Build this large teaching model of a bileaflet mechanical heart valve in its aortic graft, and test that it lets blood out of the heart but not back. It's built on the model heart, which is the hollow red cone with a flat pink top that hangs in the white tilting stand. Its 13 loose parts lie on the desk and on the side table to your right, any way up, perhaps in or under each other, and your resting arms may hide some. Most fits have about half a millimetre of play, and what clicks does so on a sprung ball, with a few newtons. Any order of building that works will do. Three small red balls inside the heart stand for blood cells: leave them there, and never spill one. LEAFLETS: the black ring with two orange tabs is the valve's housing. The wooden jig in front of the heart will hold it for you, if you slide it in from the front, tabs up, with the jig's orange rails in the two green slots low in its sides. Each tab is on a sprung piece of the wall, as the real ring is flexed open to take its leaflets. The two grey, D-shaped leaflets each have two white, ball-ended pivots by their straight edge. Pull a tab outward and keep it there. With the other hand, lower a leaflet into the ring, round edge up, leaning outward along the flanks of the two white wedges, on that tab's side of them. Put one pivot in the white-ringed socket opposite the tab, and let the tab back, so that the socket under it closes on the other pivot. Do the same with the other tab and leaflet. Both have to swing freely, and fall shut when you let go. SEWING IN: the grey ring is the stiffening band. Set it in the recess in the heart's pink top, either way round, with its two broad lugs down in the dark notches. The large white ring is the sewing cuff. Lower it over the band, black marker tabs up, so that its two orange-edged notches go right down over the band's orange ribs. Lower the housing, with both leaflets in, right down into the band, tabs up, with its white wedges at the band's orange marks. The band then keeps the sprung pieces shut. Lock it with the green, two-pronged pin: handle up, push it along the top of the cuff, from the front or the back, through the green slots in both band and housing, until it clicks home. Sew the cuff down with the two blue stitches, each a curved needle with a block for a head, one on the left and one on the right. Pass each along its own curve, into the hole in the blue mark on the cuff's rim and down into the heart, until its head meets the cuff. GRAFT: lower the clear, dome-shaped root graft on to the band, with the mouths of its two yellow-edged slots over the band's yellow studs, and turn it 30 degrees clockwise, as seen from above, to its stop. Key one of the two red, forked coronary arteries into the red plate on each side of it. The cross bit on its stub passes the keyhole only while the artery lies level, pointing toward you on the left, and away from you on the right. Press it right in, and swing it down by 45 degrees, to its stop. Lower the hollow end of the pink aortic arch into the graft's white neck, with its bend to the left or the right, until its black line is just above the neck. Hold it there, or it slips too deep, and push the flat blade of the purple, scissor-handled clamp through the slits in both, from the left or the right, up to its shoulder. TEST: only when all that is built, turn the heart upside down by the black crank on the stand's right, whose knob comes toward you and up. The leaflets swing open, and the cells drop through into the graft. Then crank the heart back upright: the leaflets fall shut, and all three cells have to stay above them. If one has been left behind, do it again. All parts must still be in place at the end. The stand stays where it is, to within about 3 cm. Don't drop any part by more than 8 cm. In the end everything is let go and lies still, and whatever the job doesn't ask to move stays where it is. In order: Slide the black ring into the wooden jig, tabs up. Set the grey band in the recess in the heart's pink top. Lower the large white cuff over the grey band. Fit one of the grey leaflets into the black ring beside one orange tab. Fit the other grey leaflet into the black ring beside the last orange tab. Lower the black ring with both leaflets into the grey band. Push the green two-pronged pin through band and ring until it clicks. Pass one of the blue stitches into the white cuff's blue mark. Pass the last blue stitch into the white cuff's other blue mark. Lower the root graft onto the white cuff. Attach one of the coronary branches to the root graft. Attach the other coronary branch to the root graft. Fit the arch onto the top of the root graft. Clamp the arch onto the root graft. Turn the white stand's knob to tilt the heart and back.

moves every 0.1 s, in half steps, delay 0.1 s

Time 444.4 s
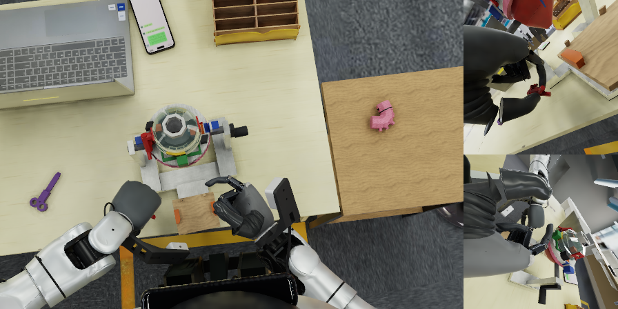C579 R493748279410459514484562577047e572747207 L454796275485599504457497410010e392733219

R494476508511500496500 L514406518496500463493
R491468511515500494500 L513388515496500456493
R491464511519502492500 L515380510494502452493
R490458513522502492500 L519378502492502448493
R489454514523502490500 L522378497491502447493
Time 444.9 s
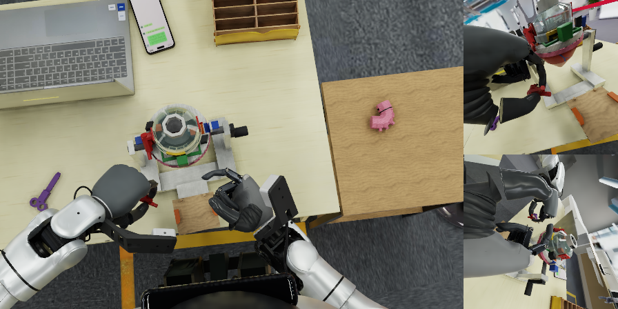C579 R491742281407464510489553584047e572747210 L459769279523597498458509409010e384730217

R492448517526504490500 L525388494486502443493
R493446515526506490500 L526396493483500441493
R495446516526508490500 L526412500480496441493
R496444515527508491500 L528422504477494439493
R497444513526508493500 L524434511474492439493
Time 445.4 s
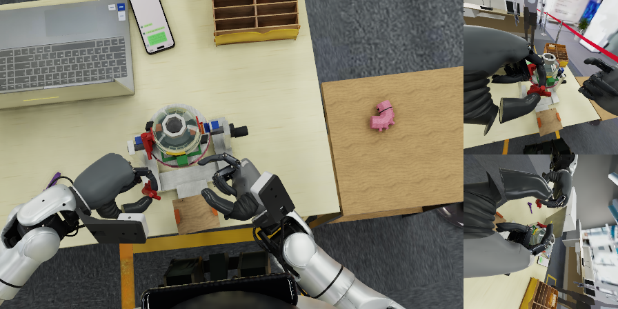C579 R489730285404472508498533594047e572748215 L465741279570570486467515407010e384730214

R499446514525510491500 L523442516474492442493
R500450513523510493500 L523450523474490442493
R501450511522510494500 L523452529473488441493
R501454508519510495500 L524454531474488439493
R502456507517508495500 L524454531477488439493
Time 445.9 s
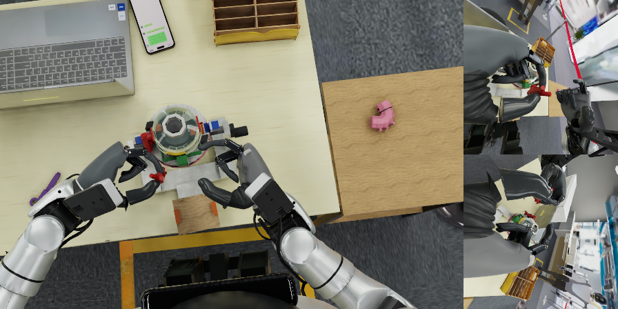C579 R490719288403478512509513599047e571748220 L469726285597520483482506402010e396736212

R502462507515508497500 L525452530480490438493
R505466507514508498500 L527446527481490437493
R503470505511506499500 L525438520487490439493
R503472502511506499500 L524432511493492441493
R503476502508506499500 L519436505498494450493
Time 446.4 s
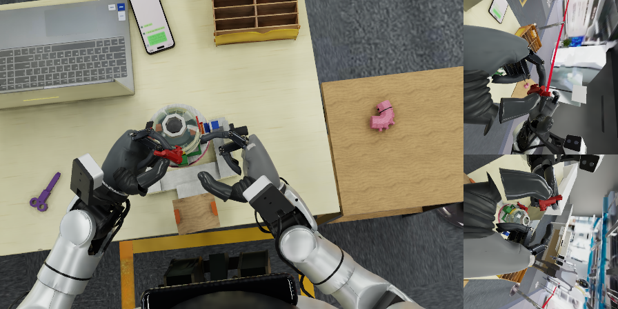C579 R491711290403480516516500599048e570748223 L474712291593464492491498400010e414741211

R503480502507504498500 L516442500502496458493e552500502
R502482501506502499500 L510458497502496471493e533498503
R502486501504502501500 L507470498504498482493
R502492501 L503482500502498491493
R500492500 L503492500
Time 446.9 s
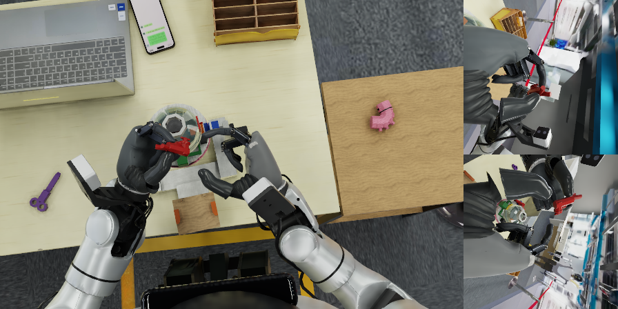C579 R491708290403481518519496598048e570748224 L476701291580441495494501400010e424741211

R500494500
R500494500
R500494500
R500494500
hold
hold
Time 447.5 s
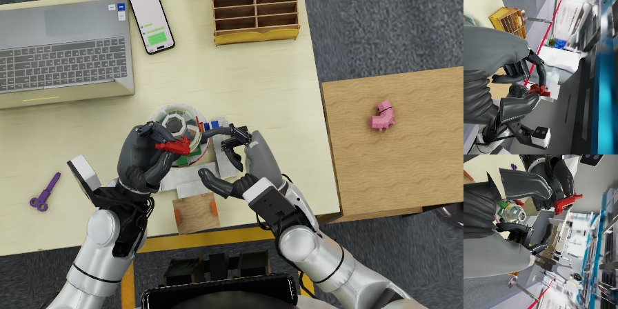C579 R491707291404480518519496598048e569748225 L476700291580440495495501400010e425741211

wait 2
R485496503
R469492507501500498500
R465492506
R469492507
R475496506500498500494
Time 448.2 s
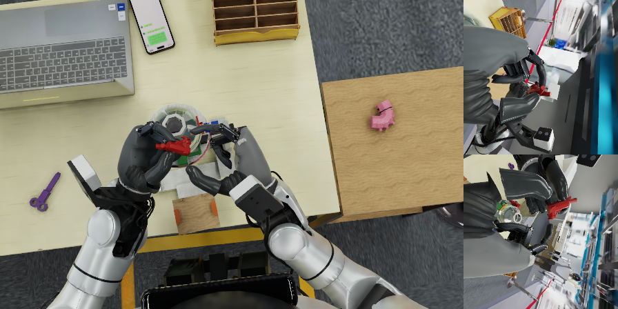C579 R486705291404481518519495598048e565748226 L477700291580440495495501400010e425741211

R479498504500498500494
R489500501
R494500501
hold
hold
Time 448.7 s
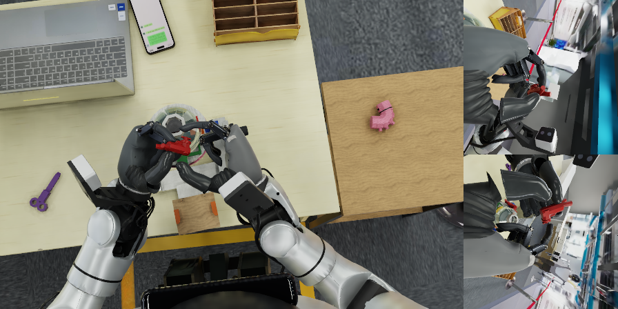C579 R483705292403480517519495598045e562747228 L477700291580440495495501400010e425741211

R500504500
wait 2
R500502500500500500460
R500502500500500500460
R498502499500500500478
R500502500500500500479
R500502500498500499479
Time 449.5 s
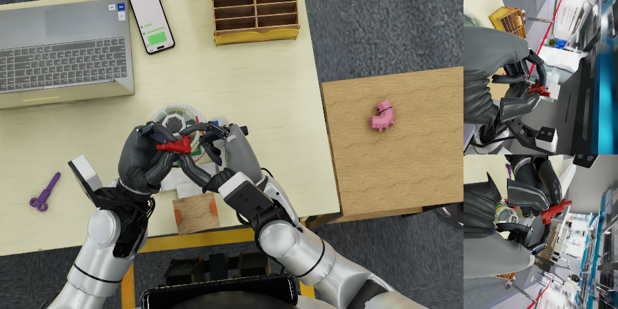C579 R483705292403480517519494598024e562747228 L477701291580440495495501400010e425741211

hold
hold
hold
hold
L500500500500500500514
hold
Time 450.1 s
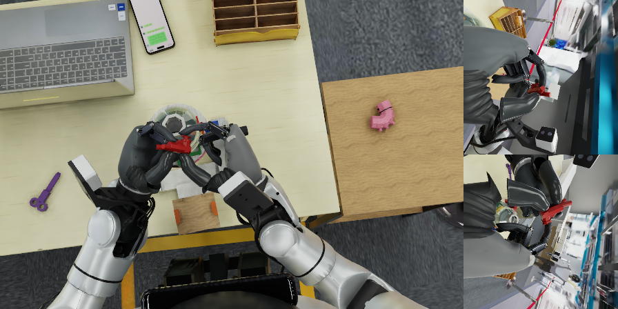C579 R483705292403481517519495598024e562747228 L477701291580440495495501400010e425741211

hold
L500500500500500500492
L500500500500500500491
hold
R502496501
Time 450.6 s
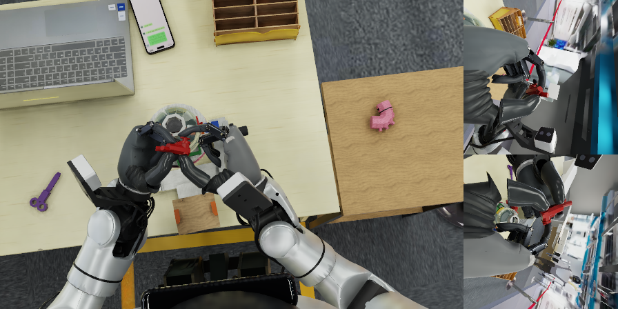C579 R482705292403481517518495598024e562747228 L476700291580440495495501400012e425741211

R502496501
hold
L500500500500502500514
L501500498500502500514
L500502500500500500507
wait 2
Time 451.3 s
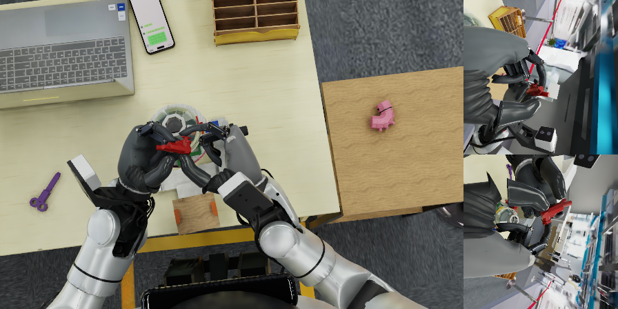C579 R483705292403481517519495598024e562747228 L476700291580440495494501400021e425741211

hold
L496506502
L492512504
L488516506
L487514507
L481522511
L476530511
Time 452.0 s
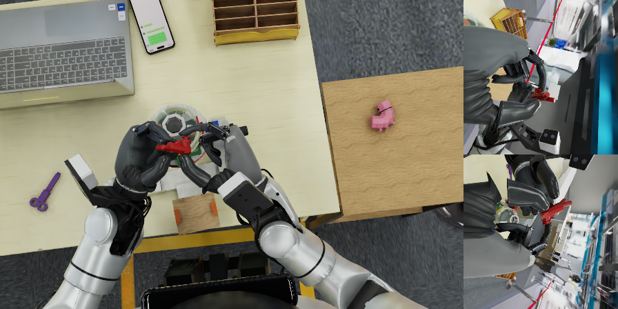C579 R482705292403481517519495598024e562747228 L474704292580440495494501400021e424741211

L476528511
L480522510
L491510505
L498502503
hold
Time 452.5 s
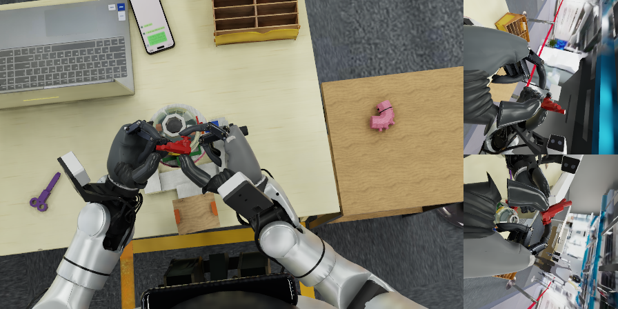C579 R482705292403481517518495598024e563747228 L470709294580440495494501400021e420741212

hold
R514506498493494499490 L505498494505502509500
R529510495484488498490 L510498487510504520500
R536532483473474492490 L513504474518504535506
R532552469467462490490 L514510466526506548506
R514584466467454487490 L506526467529506553508
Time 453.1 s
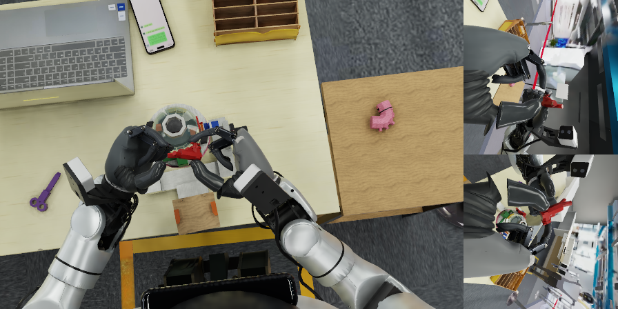C579 R487709289401485504503509600024e570747228 L473710290589457488491509401023e415740213

R497608465466448488490 L498536468532506556506
R491622475462450496490 L491550475534504557509
R490622484459454504490 L486556482535504556507
R490600497457462512490 L487558490533506552505
R489574507458470518490 L488558499532506550500
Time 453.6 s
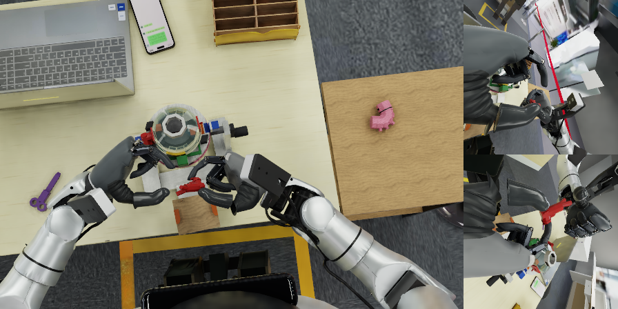C579 R486736282408480465460541582023e580745232 L473721283597510478476531408033e400737216

R489538511466478517490 L495548506526504541500
R489512511475482516490 L500536510524502531500
R491498508483486515490 L501526508518502522500
R492494507488492509490 L501516508513502515500
R496496505495496503490 L502508504507500508500
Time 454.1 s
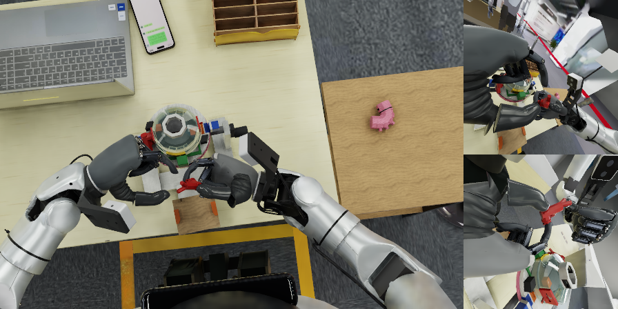C579 R484742284420458457440552561023e574745238 L473732284588543481462539416034e394734222

hold
hold
hold
hold
L512508497
L525516491503498500500
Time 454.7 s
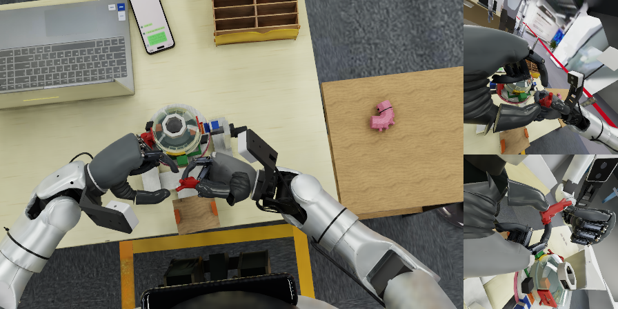C579 R483742284421456456438552559023e574745239 L474733284587546482461541417034e395734222

L530516491
L527514491
L522512494498500499494
L521510496498500499494e504498508
L511504499e498496509
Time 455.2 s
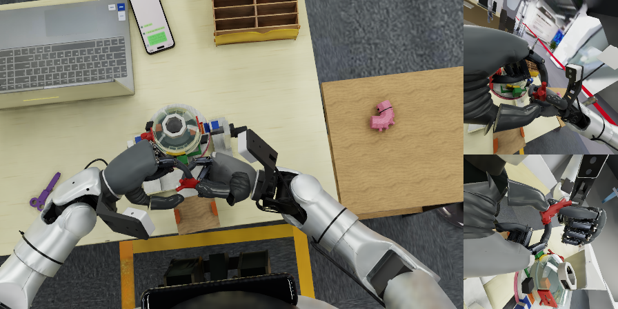C579 R483742284421456456438552559023e574745239 L479737282587546482462541417033e398735222

L499498504
L496498505
hold
hold
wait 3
L500500500500500500471
